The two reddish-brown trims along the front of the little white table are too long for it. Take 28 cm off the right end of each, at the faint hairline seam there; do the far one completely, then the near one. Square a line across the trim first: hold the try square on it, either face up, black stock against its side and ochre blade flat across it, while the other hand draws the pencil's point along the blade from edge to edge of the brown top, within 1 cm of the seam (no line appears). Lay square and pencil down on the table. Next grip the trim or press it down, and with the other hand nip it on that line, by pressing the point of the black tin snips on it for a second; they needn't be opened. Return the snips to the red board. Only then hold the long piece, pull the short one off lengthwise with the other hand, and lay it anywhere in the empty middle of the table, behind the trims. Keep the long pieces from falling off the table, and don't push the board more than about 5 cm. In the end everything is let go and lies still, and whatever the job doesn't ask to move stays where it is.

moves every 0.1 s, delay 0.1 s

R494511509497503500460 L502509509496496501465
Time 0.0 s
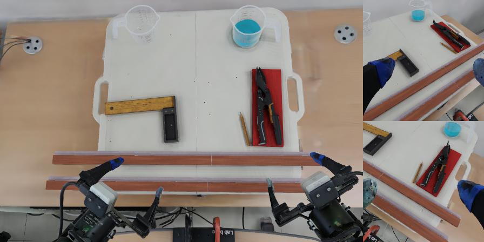C573 R540673276460544580587490548094e562633183 L468664272557530576581495441093e430630183

R488521518495506500460 L504517519493492502465
R485520521496506501460 L505515521494492502479
R485521522496506501460 L505516521493492502500
R485524523496507501468 L505518523492491502500
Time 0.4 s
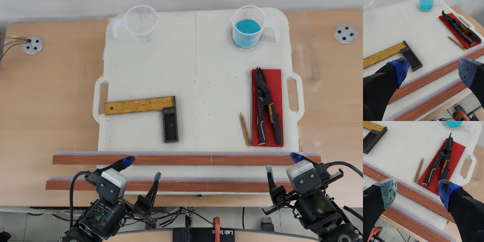C573 R536681281466550579590493543040e559639188 L469671278548540578586493450058e433636187

R485521521496506501484 L505516522494492502500
R485521522495506501500 L505516522494492502500
R485523524495507501500 L505519523492490503500
R484521522496506501500 L505517521493491502500
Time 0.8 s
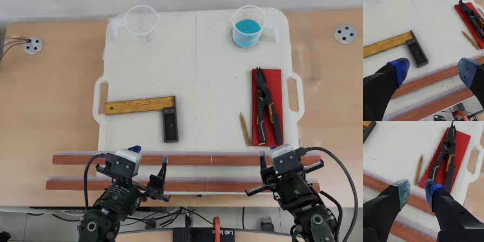C573 R532690289473556578594496535016e552647196 L471679286536551578593491463058e439644194

R486522521496506501500 L506517521493492502500
R487526523495507501500 L504520523492491503500
R488523521495506500500 L505516522493492502500
R491524520495505500500 L505517522493492503500
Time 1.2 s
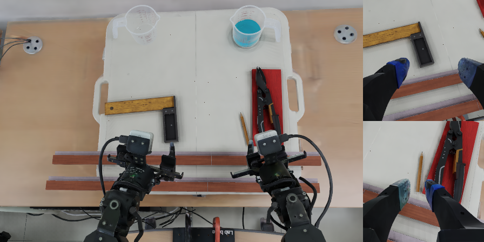C573 R528701296481562576597498526016e545652205 L473687294524562575597491476058e447650203

R495528520495506501500 L504520523492491503500
R497526519495506501500 L505518520492492502500
R496512513498503500500e499501519 L503519520492491503500
R496501507e505500509 L503521519492491503500e506501533
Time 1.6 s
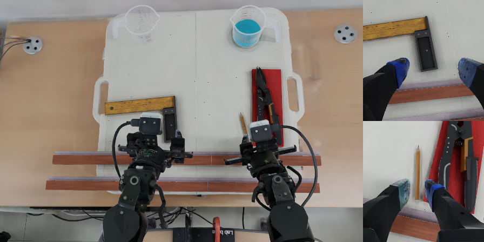C573 R527711302487568572598500518016e541653215 L474695301512571569599494490058e454653214

R498498503 L503520517493493502500e502499532
R501499502 L500511511496497502500
R500499503 L497509508497496502500
R500499503 L500510508497496501500
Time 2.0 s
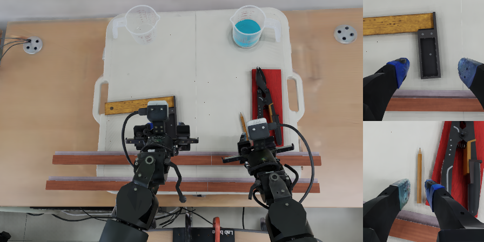C573 R526711302487568573598500518016e542653216 L475702306503578563600497500058e456653224

R500499502 L500511508497496501500e499497517
L498508507498496502500e496497516
Re507499503 L497506507498498503500
Re508499503 L496506506498498502500
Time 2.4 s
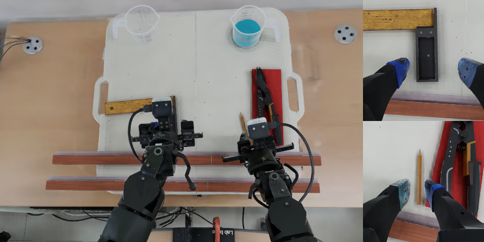C573 R526711303487567573598500518016e542653217 L476707308498581559600499504058e457652229

L497505506498497501500
L500505506498497500500
L499504506
L498502504
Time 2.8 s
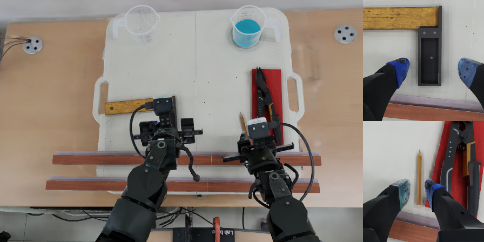C573 R526711303487567573598500519016e543653217 L476709309496582557600500507058e458651232

L498500502e495499504
L499498502e495499503
L496498504
L496498504
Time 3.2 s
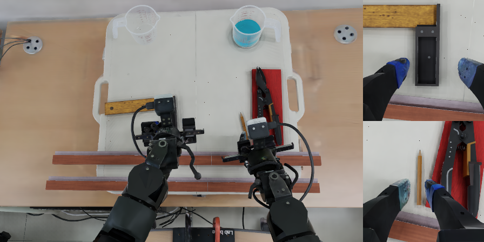C573 R526711303487567573598500518016e544653217 L476710309497583556600499507058e458651233

L497498503
L497499501
L497499501
hold
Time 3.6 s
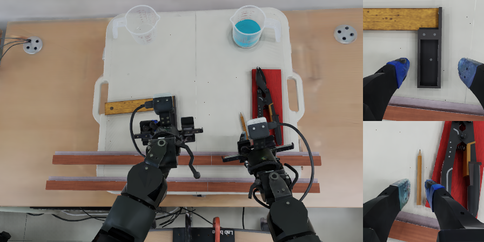C573 R526711303487567573598500518016e544653217 L475709310496582557600500507058e458651234

hold
hold
R498510505500500498500 L499509502
R497521509501500496500 L499518504
R494521510501500495500 L499522503
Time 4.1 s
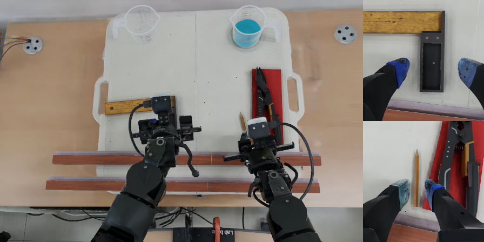C573 R527714304489567573598497518016e543653219 L474711311495581558600501508058e458651235

R492518509500500495500 L502519503
R493511507 L501515502
R494506503 L502513499
R495504500 L504509498
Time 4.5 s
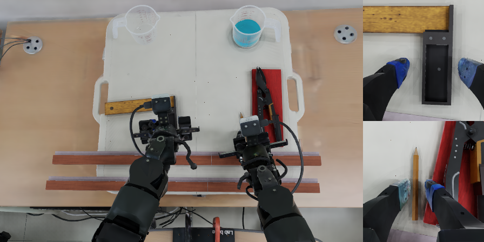C573 R526720307493567574598491517016e539653226 L473717313494582558600501508058e461649239

R494505499 L504505498
R495505498499499500484e502499504 L504502499499500499460e497498504
R497503498499499500484e503499503 L504501499499500499460e496498504
R499501499500499499495 L500500501500501502460
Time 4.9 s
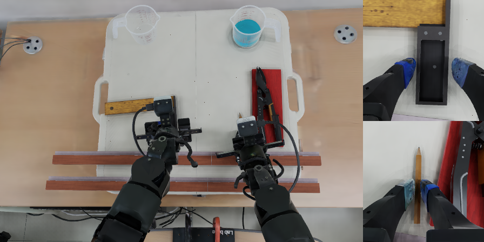C573 R524721307492567574598492518006e539653228 L475719312497583556600499508038e461649240

R501500499500500500495 L498500501501501501463
R500501499500500500495 L499500501501500500463
L499500500500500501463
R498490498497497499495 L500491498500505501490
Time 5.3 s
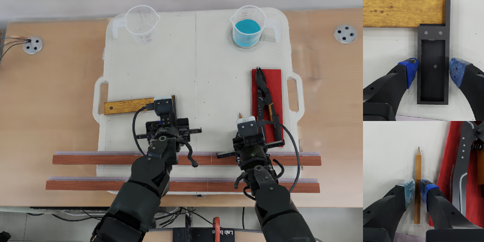C573 R524721307492567574598491518006e540652227 L475719312496582557600499508038e460649240

R497479496494493497495 L502483496500509500490
R497474496492488496495 L502479497502515500490
R495478493490485495495 L505482494502520500490
R495480491489485494495 L504486491501521501490
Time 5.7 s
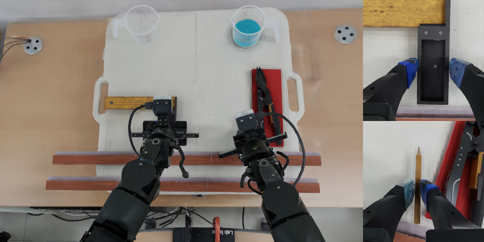C573 R524714306488575565595490530006e544652225 L475714310504583556600500493038e454650236

R493482490489485495495 L504489489501520501490
R491484488490485495495 L505492487501520500490
R491486487490484495495 L505495485500521500490
R489488485489484495495 L504498484500520500490
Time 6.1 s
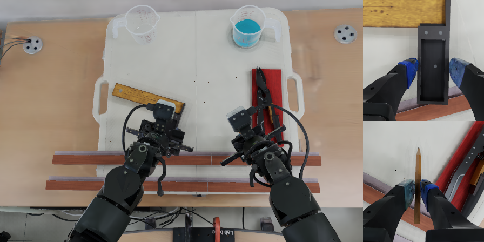C573 R521709299482587546585490551006e549651226 L476711305519583553594501465038e445649233

R490488485489485494495 L505498484500520500490
R489488485490485495495 L506498483500520500490
R489489485490484495495 L506498484500520499490
R490490484489484494495 L506498484500520499490
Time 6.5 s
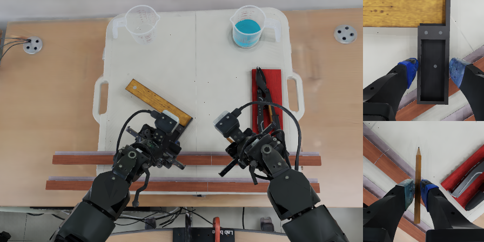C573 R517706291481595526571495570006e550650230 L477711299532583545580502440038e438648231

R489489484489485495495 L505498484500520500490
R490497494495491498495 L505497485501520500490
R493506502500497500495 L505497485501520500490
R497506502e503497506 L505498485500520500490
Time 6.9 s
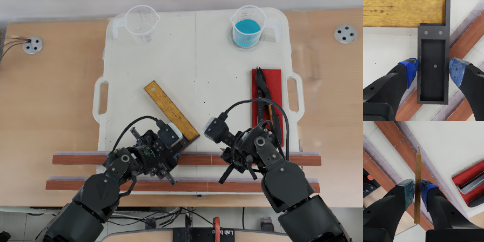C573 R515704287484598512559500580006e549649234 L478711291543584533559501420038e433645231

R497502500e505497505 L505497485500520499490
R500499503 L505497485500520499490
R501499502 L503499484500520501490
L504499484500520500490e490487514
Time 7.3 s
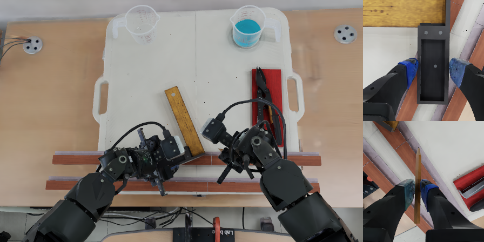C573 R514706287484598511559500581006e550648235 L480710285551584519533501406038e430643233

L504498485500519499490e490486516
L500499491500511500490
L501500492500510501490
L502499490499512500490
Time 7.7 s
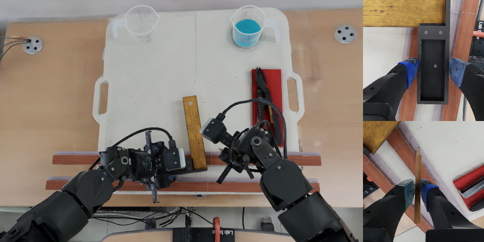C573 R514706287484598512559500581006e550648235 L480710280553584508512502401038e427639237

L503498491499511499490e497491512
Re505497503 L502499494500507500490e496490512
Re505497503 L500502499
L502504501
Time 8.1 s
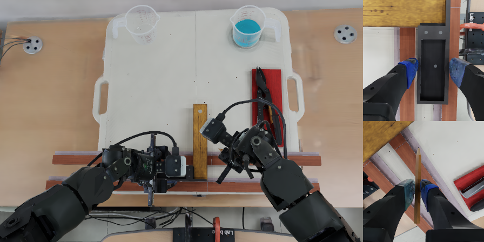C573 R514706287484598511559500581006e551648235 L481711276553585500498501400038e427637241

L502506502
L504506501
L505502500
L504500501
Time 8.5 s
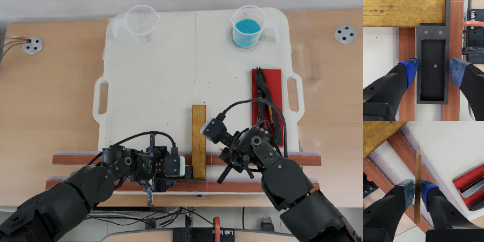C573 R514706287484598512559500581006e551648236 L480713277552585500498501400038e427637241

L504499501
L505498501
L505498500
L504499500
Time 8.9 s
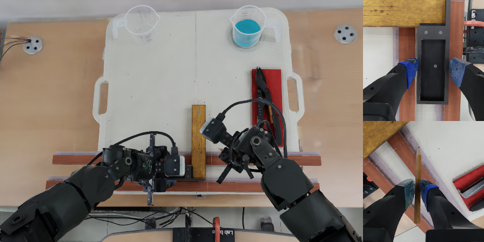C573 R514706287484598512559500581006e551648236 L480713277553585500499501400038e428637242

L503499500
L502499500
hold
hold
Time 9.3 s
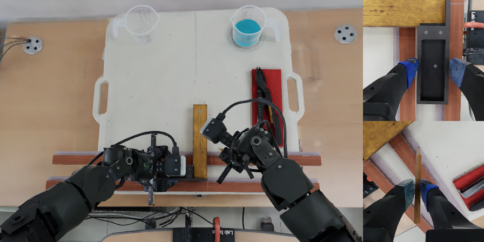C573 R514706287484598512559500581006e551648236 L480713277553585500498501400038e428637242

L504503501499500499490
L508507501498500499490
L506508501
L501506500
R497506501 L498505500
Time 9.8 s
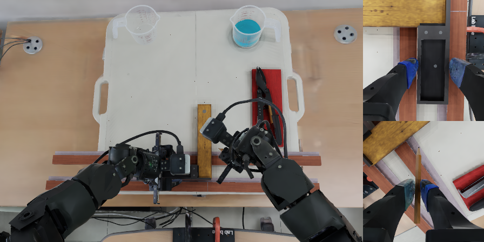C573 R514706287484598512559500581006e551648236 L483715278555584499499500400038e431638243

R494511502 L498505500
R493511500 L499503499
R492509500 L499503500
R495508500 L500503501
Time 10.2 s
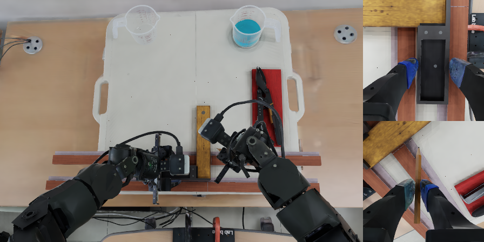C573 R513709287484598512559500581006e550648237 L483716277554584499498499400038e432639243

R496506499 L500503501
R496505499 L499502503
R496504499 L499502504
R497503496 L499503504
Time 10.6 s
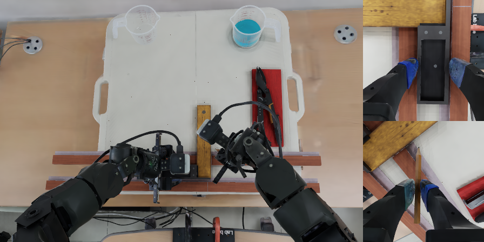C573 R512711287484598512559500581006e549648237 L483717279554584499499500400038e433639244

R496503493 L499503502
R496502494 L499503500
R497502494
R497501496
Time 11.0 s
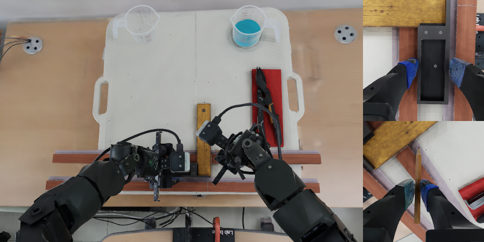C573 R512712287484598512559500581006e549648236 L483718279555584499499500400038e434639245

R498501497
R498501497
R498501497
R498501498
hold
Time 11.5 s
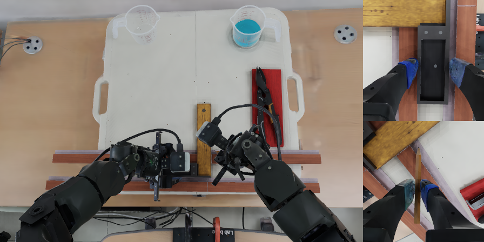C573 R512712286484598512559500581006e548648236 L483718279555584499499500400038e434639245

hold
hold
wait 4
R498502497
R496504494
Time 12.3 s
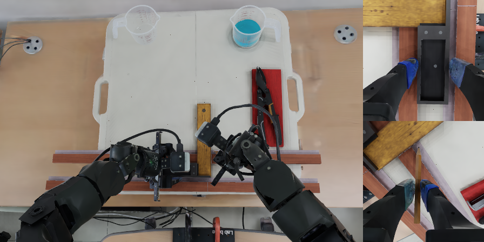C573 R511712286484598512559500581006e548649236 L483718279555584499499500400038e434639245

R497504493
R498502494
R500502492
R501503490
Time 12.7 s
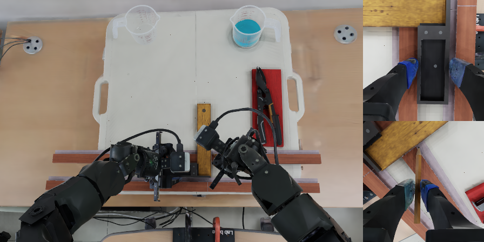C573 R510713284484598513559499581006e548649235 L483718279555584499499500400038e434639245

R502503489
R503504487
R503504486
R503505486
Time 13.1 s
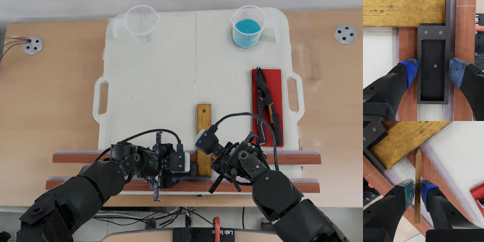C573 R510713282483598514559499580006e549650233 L483718279555584499498499400038e434639245

R502504488
R502504488
R502503487
R502504486
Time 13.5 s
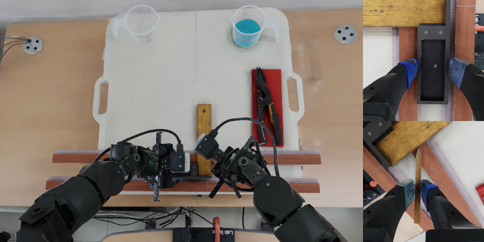C573 R510713280483597515559498580006e550650230 L483718279555584499498499400038e434639245

R502503489
R502503492
R502503494
R502503494
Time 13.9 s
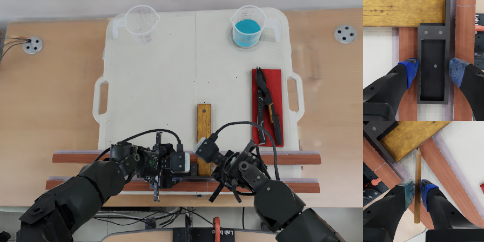C573 R510713278483598514559498580006e550650229 L483718279555584499498499400038e434639245

R502503494
R502503495
R502503495
R502502496
R502502496
R501502496
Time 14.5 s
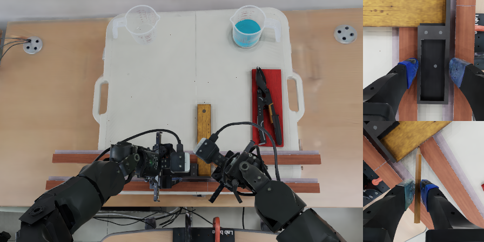C573 R510713278483598514559499580006e551650229 L483718279555584498498499400038e434639245

R501502497
R501502497
R501502497
R501502498
R501501498
R501501498
R501501498
R501501498
R501501499
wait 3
R501501497
R501501495
R500500493
R498495501503500502495
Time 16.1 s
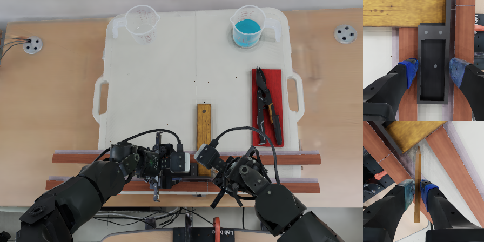C573 R511715273485598509558502581006e551650228 L483718279555584498498499400038e434639245

R497491512505501503495
R496491515505501502495
R495491516506501502495
R495491516506501502495
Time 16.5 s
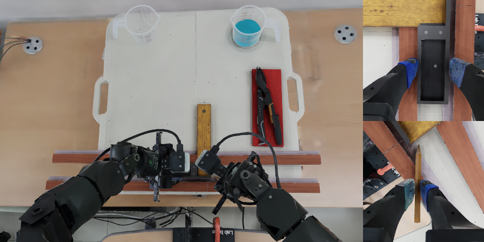C573 R512716270485599507557503582006e552650226 L483718279555584498498499400038e434639245

R495491516505501503495
R495491516505502503495
R496493513505502502495
R497494511504501502495
R499496507
R499498504
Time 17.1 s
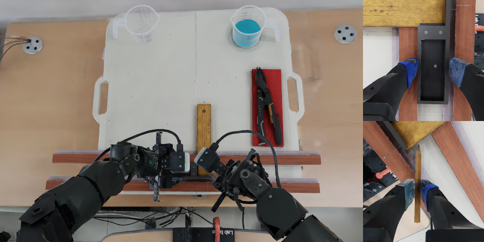C573 R511715272484598510558501582006e552650227 L483718279555584498498499400038e434639245

R499499502
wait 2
R505493500 L500490499
R509487499 L500480498
R512484505503503502495 L497474505500494498490
